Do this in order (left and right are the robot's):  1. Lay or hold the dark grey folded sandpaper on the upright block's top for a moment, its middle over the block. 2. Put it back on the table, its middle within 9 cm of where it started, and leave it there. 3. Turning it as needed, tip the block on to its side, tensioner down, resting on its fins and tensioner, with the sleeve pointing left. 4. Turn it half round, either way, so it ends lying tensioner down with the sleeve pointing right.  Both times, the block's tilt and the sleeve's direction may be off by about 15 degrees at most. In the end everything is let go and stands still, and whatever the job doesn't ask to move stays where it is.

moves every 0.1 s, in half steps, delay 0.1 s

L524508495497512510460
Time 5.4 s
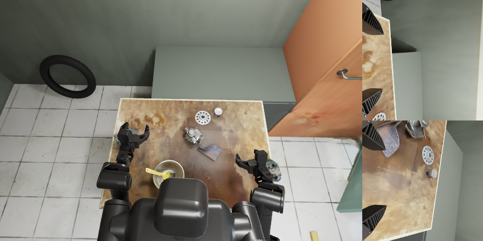C564 R586776338482559579597500522094e581764217 L445747369516529595599498484095e432774249

L547518489493526518460
L557518489491532523460
L555518489491530523467
L558518491491530523484
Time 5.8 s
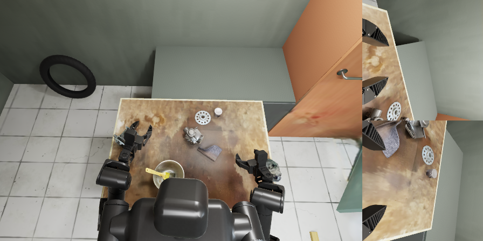C564 R586776338482559579597500522094e581764217 L454751367528536589594509467055e422771252

L558520491491530523493e431468548
L556518491493530522500e435462554
L550518491493528524500
L557520489491530523500
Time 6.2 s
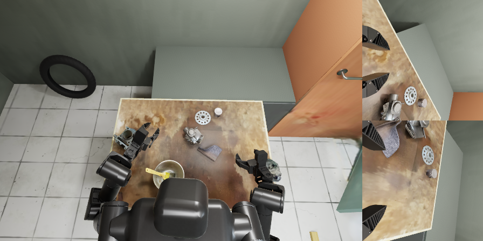C564 R586776338482559579597500522094e581764217 L466755365539547579582521447045e409765262

L558518491491532523500
L554518491491530523500
L554518491493530522500
L556518491493530522500e478438577
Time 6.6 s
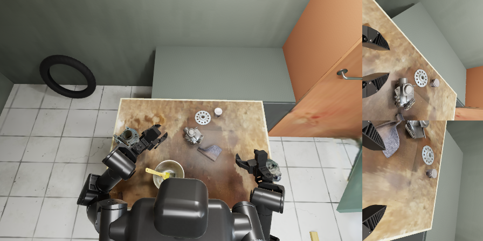C564 R586776338482559579597500522094e581764217 L478760362547559566564529429045e403756276

L556518491491530525500e485434581
L552514495493530524500
L554516491493530522500
L554520491493530522500
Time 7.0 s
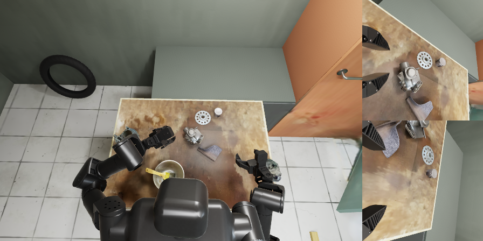C564 R586776338482559579597500522094e581764217 L489764359549571551541532415045e401744292

L554518491493530524500
L554518493493530524500
L554516493493530522500e532414568
L552518495493530524500e540412564
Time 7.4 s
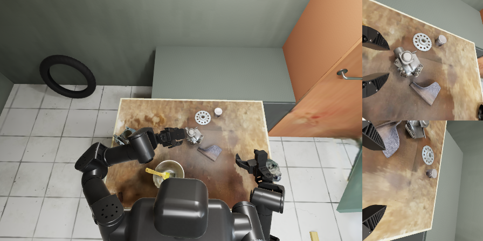C564 R586776338482559579597500522094e581764217 L501769356547581535516531406045e406730305

L548516497493530524500
L550518495493530524500
L548520495493528524500
L548522495493528524500
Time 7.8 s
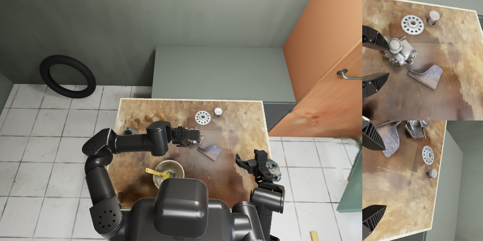C564 R586776338482559579597500522094e581764217 L513773353538590519489525404045e417715316

L546524495493530524500
L542526498495530522500
L538528500495528522500
L530532500493526522500
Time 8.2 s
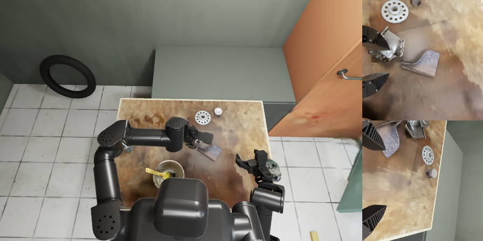C564 R586776338482559579597500522094e581764217 L523779351526596506465516408045e432705322

L524530501495522518500
L516526503497516516500
L512522501497514512500
L508518504498512508500
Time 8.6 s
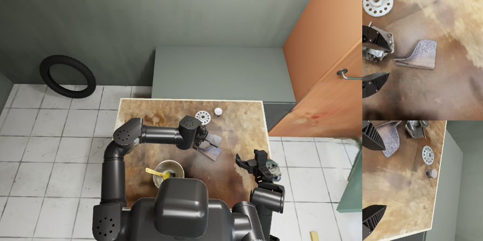C564 R586776338482559579597500522094e581764217 L528785350514599499449506414045e444701323

L504516506498508508500
L504512502498506506500
L504512502498506506500e514516499
L504512502498508506500e514520497
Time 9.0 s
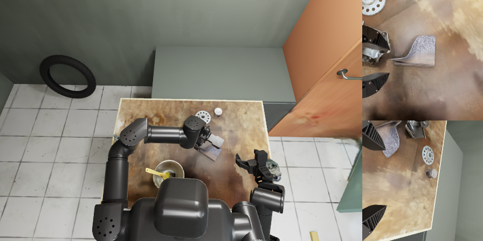C564 R586776338482559579597500522094e581764217 L529788350509600497444502417045e449702323

L510516495496508504500
L506510498
L500506500
hold
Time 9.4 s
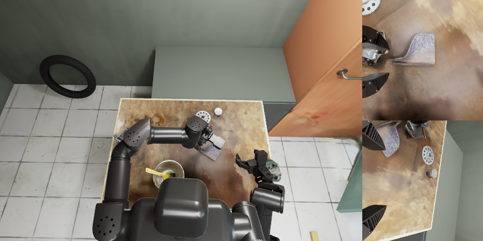C564 R586776338482559579597500522094e581764217 L530790350506600495440500420045e451704322

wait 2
L504528496502500502500
L508552492
L505542488
L502534494
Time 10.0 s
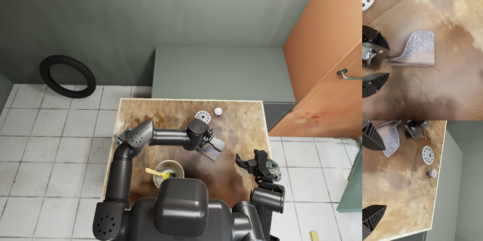C564 R586776338482559579597500522094e581764217 L531796349505600496440500420045e453708322

L504536498502502502500e504548492
L504536494e501552490
L505530488
L504522496
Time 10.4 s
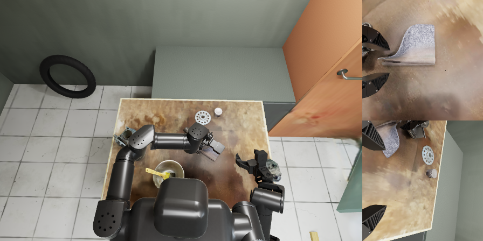C564 R586776338482559579597500522094e581764217 L531802349504600497439500420045e454716320

L504520498
L504518496
L504516496
L502510498
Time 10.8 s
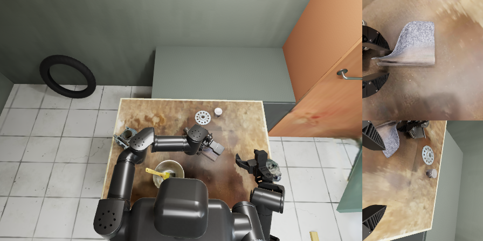C564 R586776338482559579597500522094e581764217 L531806349504600497439500420045e454721319

L502512496
L502512500
L502510498
L504506496
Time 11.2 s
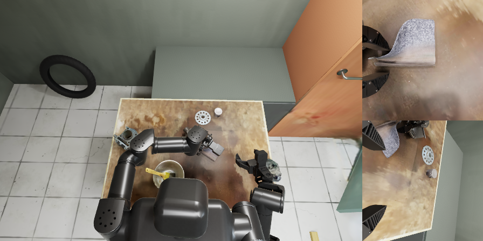C564 R586776338482559579597500522094e581764217 L531809348504600497439500420045e454724318

hold
hold
hold
hold
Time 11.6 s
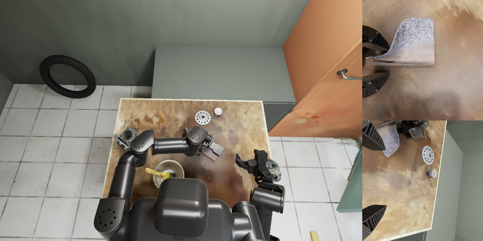C564 R586776338482559579597500522094e581764217 L531809348504600497440500420045e454725318

L502498500500500500463
L500498500500500500463
L500500498498498498471
L500500500498500500487
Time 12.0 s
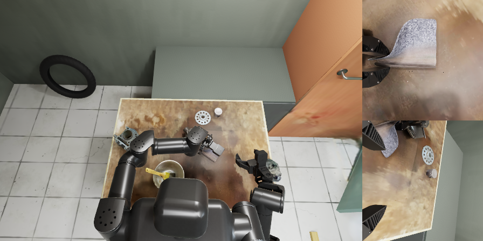C564 R586776338482559579597500522094e581764217 L532809348504600496440500420021e454726317

L500500502500500500487
L500500500500500500487
L500470500
L498442500
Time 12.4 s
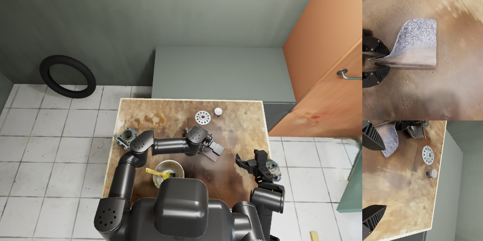C564 R586776338482559579597500522094e581764217 L531808348504600496440499420021e453725318

L482418509
L463414510
L445438513498500502490
L439462511
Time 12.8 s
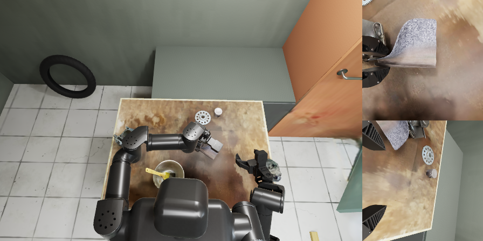C564 R586776338482559579597500522094e581764217 L526794348504600495440498420020e447719320

L433476512498500502490
L460482506
L458488508498500502490
L442490507
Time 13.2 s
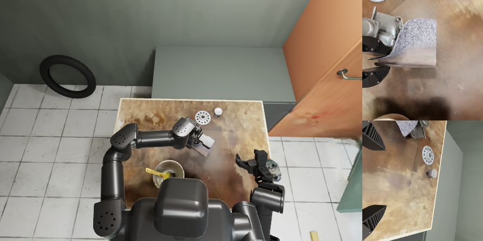C564 R586776338482559579597500522094e581764217 L515790350502600493440496420020e436715321

L425490514498498502490
L456492506
L456492506498502502490
L440490507496502502490
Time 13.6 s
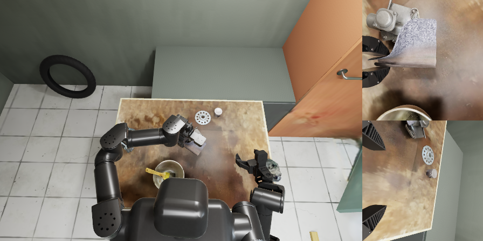C564 R586776338482559579597500522094e581764217 L504789352501600492440494420020e427714320

L425490514496498504490
L454492507
L456494506
L440492507496502502490
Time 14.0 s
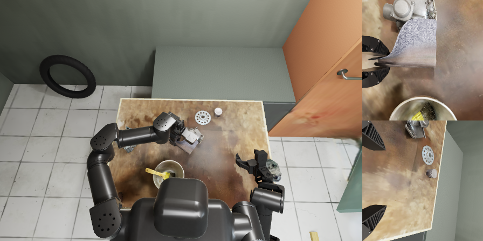C564 R586776338482559579597500522094e581764217 L492788353500599490440492420020e419712318

L425490512
L455492511
L454494507498500502490
L440492507496502504490
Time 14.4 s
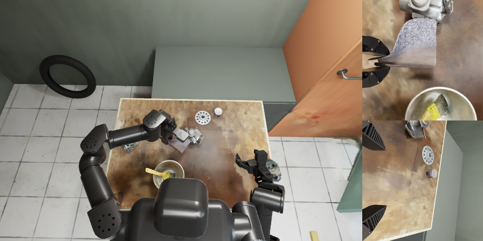C564 R586776338482559579597500522094e581764217 L481787355499599488440489421020e411710315

L423490512
L453492511
L452492509496498502490
L440492509
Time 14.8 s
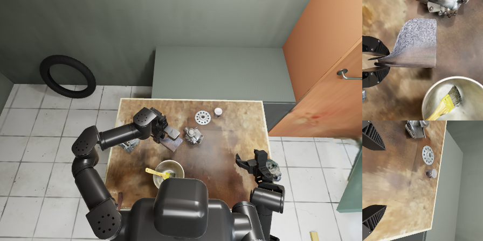C564 R586776338482559579597500522094e581764217 L470785356497599486440487421020e404708312

L423490516498498504490
L452492509e481480489
L452492509498500502490e483480491
L437490512496500502490
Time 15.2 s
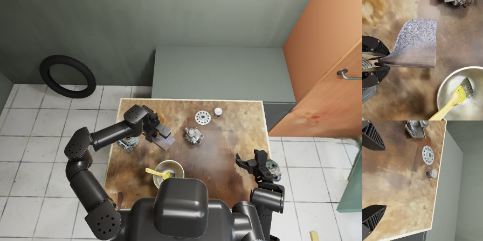C564 R586776338482559579597500522094e581764217 L459784357496599484440484421020e399706309

L421490515496498504490
L453494511
L453494511
L436492510498500504490
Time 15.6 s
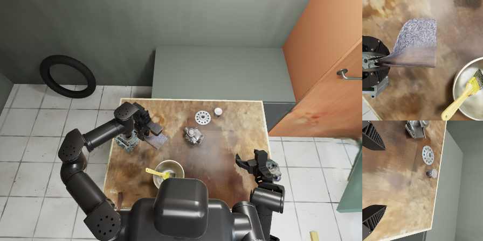C564 R586776338482559579597500522094e581764217 L447783359495598481440482422020e395704306

L419490515496498504490
L451492511
L450492509498498502490e490482493
L438492508498500504490e489480491
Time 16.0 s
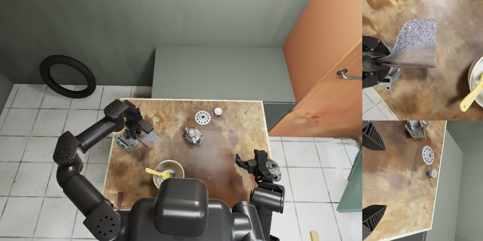C564 R586776338482559579597500522094e581764217 L436782361493598479440479422020e392703303

L419488515498498506490
L450492509
L451496511
L436496510498500502490
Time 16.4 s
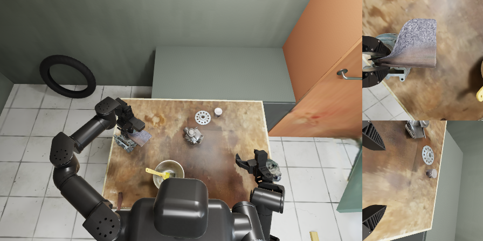C564 R586776338482559579597500522094e581764217 L425781362492597478441477423020e390701301

L424496510496498504490
L448498509
L464510506
L470520504498498502490e506494506
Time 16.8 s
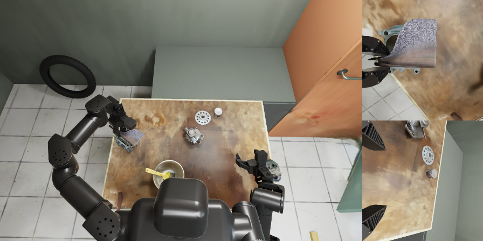C564 R586776338482559579597500522094e581764217 L414780364491597477441476423020e389701301

L470524502e508494508
L474514503
L480510503
L486508503
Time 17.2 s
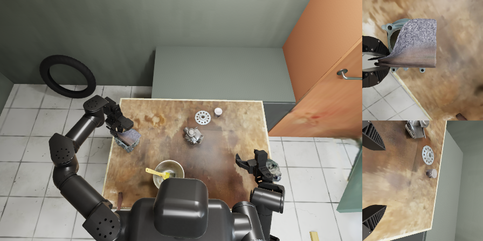C564 R586776338482559579597500522094e581764217 L409784365491597476442475423020e390701302

L490512501
L494514500
L496516498
L496516498
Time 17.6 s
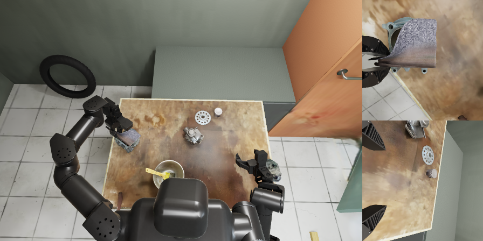C564 R586776338482559579597500522094e581764217 L408787365491597476442475422020e391702302

L496510498
L496506496e506494506
L498504496e506494506
hold
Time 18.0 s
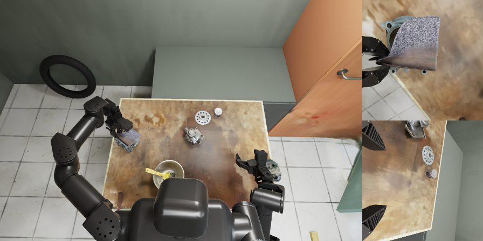C564 R586776338482559579597500522094e581764217 L408788365491597476442475422019e391702302

hold
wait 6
L498504500
L498508500
L500506500
